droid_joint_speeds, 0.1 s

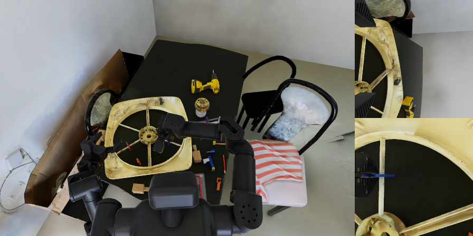R joints -92 -17 101 -88 12 9 83, 500 23 96, 23 -11 -97, 39 92 -1, 5. L joints 4 13 34 -143 9 63 -43, 481 329 220, 92 -28 -27, -29 -96 2, 108. Camera -105 -22 1185, 57 -1 -82, -4 -100 -2

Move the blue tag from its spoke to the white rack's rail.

[-0.01, -0.01, 0.00, -0.05, 0.00, 0.02, 0.01, 1.00, 0.00, 0.00, 0.00, 0.00, 0.00, 0.00, 0.00, 0.00]
